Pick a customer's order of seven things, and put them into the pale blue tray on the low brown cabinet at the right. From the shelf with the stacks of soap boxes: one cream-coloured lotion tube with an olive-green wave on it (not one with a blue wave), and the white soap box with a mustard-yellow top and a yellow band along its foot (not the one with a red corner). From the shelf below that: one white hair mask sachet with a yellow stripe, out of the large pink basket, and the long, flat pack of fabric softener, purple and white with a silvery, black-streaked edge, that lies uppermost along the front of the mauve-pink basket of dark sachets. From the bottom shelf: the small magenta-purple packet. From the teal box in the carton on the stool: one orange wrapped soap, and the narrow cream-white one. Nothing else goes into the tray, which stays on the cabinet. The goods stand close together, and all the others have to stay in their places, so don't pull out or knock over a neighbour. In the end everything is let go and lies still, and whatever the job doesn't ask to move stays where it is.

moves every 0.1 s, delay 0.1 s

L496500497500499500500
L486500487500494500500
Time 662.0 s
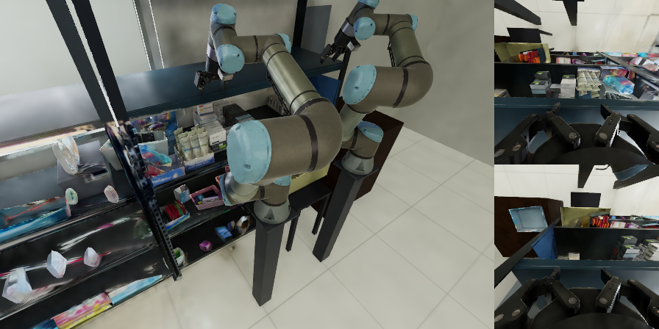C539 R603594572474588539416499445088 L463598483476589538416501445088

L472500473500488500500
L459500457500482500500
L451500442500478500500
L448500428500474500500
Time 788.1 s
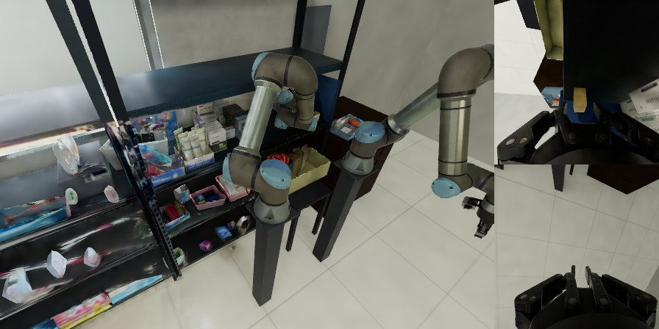C539 R743711393530595501569478569025 L598681592560561551435500576063

L510508509
L510508509
L510508509500499500500
L509508508
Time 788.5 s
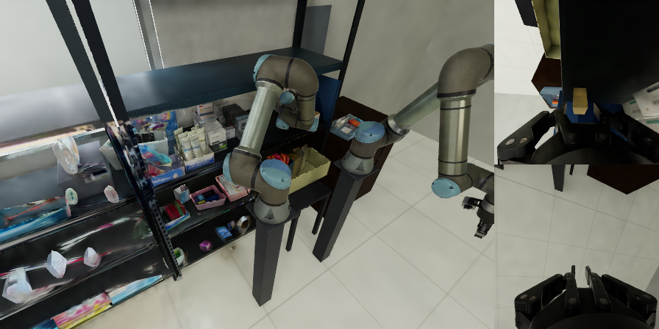C539 R743711393530595501569478569025 L601683595560561551435500576063

L509508508
L509507509
L510508509
L510508508
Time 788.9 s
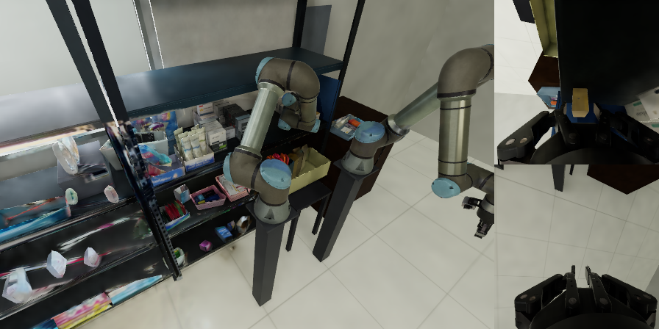C539 R743711393530595501569478569025 L605686598560561552434500575063

L509508507
L508507507
L507506506
L507505505
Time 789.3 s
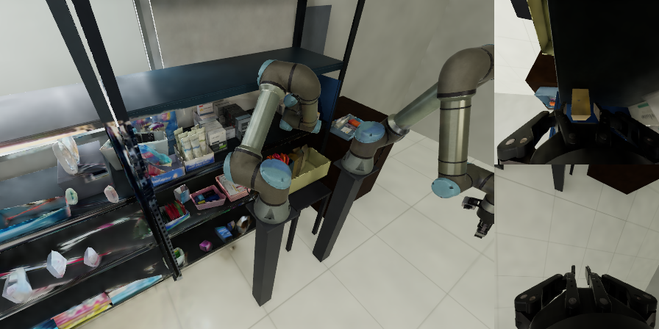C539 R743711393530595501569478569025 L608689601560561552434500575063

L506504504
L505504504
L503503502
L501502501
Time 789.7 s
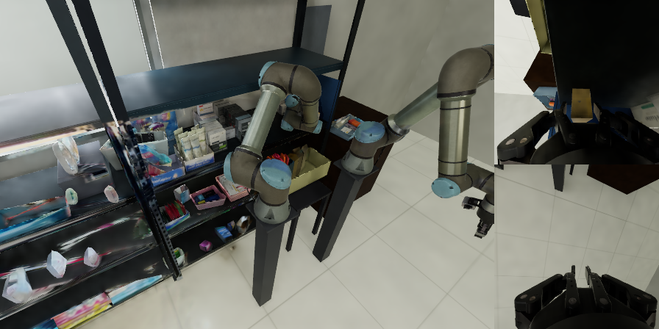C539 R743711393530595501569478569025 L610690602560561552434500575063

L500500500500500500460
L500500500500500500460
L500500500500500500460
L500500500500500500460
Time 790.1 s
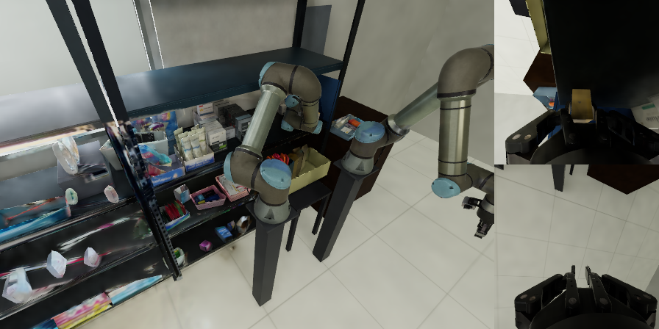C539 R743711393530595501569478569025 L610690602560561552434500575041

L500500500500499500465
L500500500500500500465
L500500500500500500465
hold
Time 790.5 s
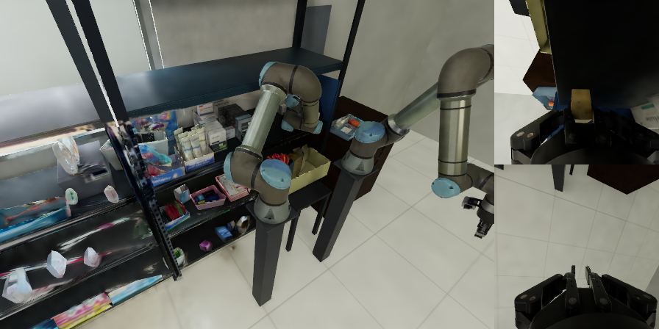C539 R743711393530595501569478569025 L610690602559561552434500575036

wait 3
L500494499
L500489498
L501485496
L503484494
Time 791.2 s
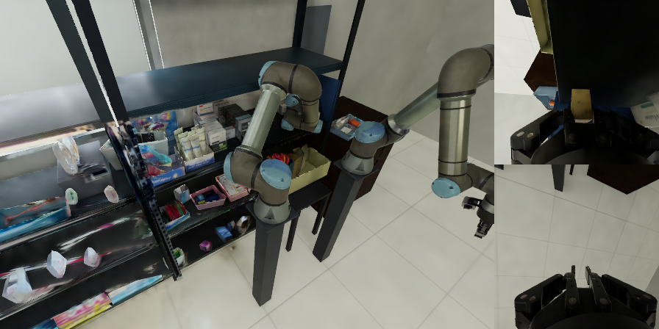C539 R743711393530595501569478569025 L610688602559562552434500575036

L504485492
L504485491
L504486491
L504485491
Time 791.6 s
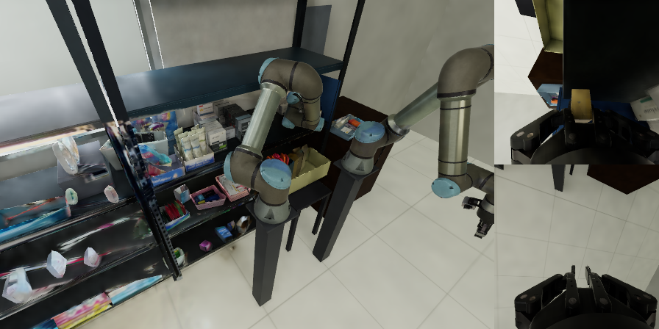C539 R743711393530595501569478569025 L611684599559562552434500575036

L503490494
L501494497
hold
hold
